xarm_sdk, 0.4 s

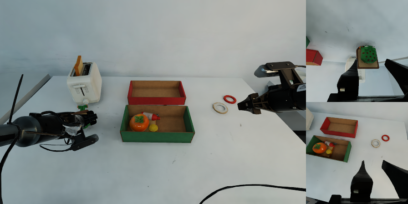R 299 -277 241, 61 11 -78, 17 -98 -1, 49. L 354 323 81, 62 32 -72, -46 89 0, 77. Camera 15 32 512, 73 -2 -68, -1 -100 2
right.set_servo_cartesian([298.7, -277.1, 241.2, -179.4, -38.5, 9.7])
right.set_gripper_position(419)
left.set_servo_cartesian([354.3, 323.0, 80.5, 179.6, 44.1, -152.9])
left.set_gripper_position(655)

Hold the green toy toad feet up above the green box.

right.set_servo_cartesian([298.6, -279.0, 242.3, -180.0, -38.8, 9.5])
right.set_gripper_position(410)
left.set_servo_cartesian([366.7, 328.8, 56.2, 176.9, 42.7, -160.5])
left.set_gripper_position(664)
